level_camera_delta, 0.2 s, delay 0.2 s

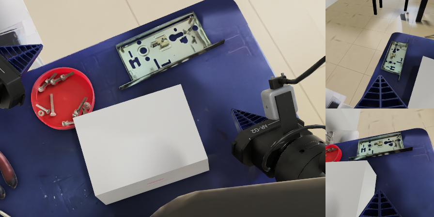R 124 759 219, -47 57 67, 88 23 42, 0. L -192 651 289, 58 48 66, 73 5 -68, 0. Camera 905, 0 96 28, 100 0 0

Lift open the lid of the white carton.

R465502448496492510500 L536536504487516515500
